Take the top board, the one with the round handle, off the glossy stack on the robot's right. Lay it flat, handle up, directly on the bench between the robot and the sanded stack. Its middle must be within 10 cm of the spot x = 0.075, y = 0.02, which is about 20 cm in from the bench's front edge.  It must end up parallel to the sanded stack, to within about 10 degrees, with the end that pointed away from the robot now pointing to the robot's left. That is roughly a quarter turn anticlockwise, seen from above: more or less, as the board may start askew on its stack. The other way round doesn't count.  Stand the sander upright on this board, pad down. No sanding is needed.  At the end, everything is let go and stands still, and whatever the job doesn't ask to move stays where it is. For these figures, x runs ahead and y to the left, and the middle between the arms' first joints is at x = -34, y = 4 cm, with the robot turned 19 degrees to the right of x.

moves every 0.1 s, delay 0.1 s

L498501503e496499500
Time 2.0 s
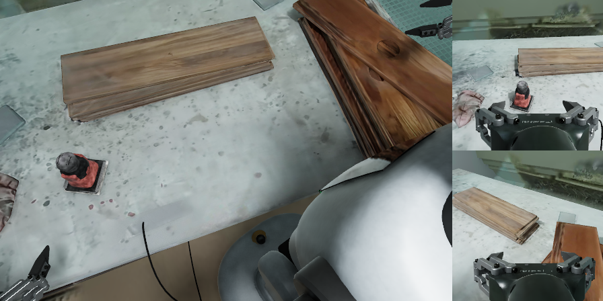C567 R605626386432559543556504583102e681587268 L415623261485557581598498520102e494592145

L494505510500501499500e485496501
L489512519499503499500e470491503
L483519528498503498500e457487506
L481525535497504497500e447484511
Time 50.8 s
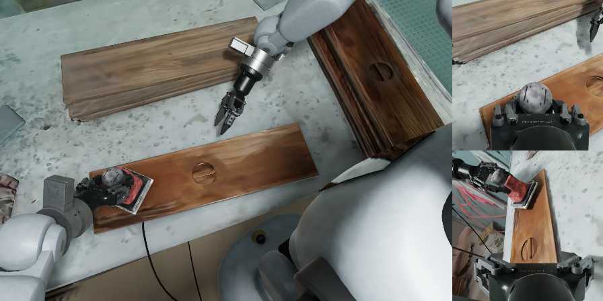C567 R492685342448548429482574564101e575574375 L432678309513576563598501479063e432573184

L501507499
L501507498
L501507499
L501507499
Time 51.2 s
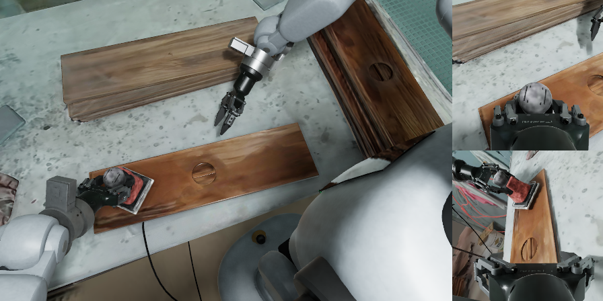C567 R492685342448548429482574564101e575574375 L432680309513576564598501479063e431572185

L501506499
L501506498
L501506499
L501507499
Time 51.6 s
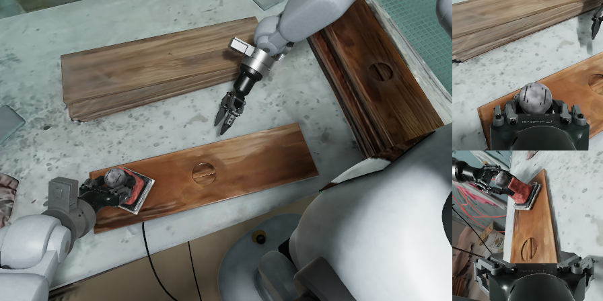C567 R492685342448548429482574564101e575574375 L432682309513576564598501479063e430572187

L501507499
L501507498
L501506497499500499540
L501506495498499500540
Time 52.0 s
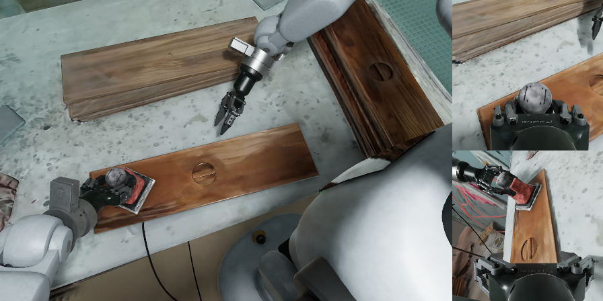C567 R492685342448548429482574564101e575574375 L432682310513575565598501479064e429572188

L501507494498499500535
L502507493498500499516
L501508493
L501508493
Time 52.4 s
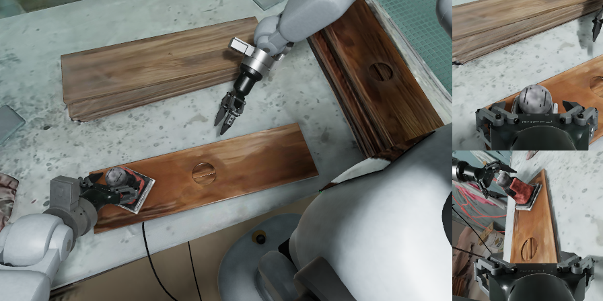C567 R492685342448548429482574564101e575574375 L432682311513575565598501479101e429572188

L501508493
L501508492
L502508492
L502508493
L502508493
L501508492
L501508492
L502508493
L502508493
L501508492
L501508492
L502508493
L502508493
L501508492
L501508492
L502502491e504502493
L500485486499501498500e513505477
L497466477500502498500e526509460
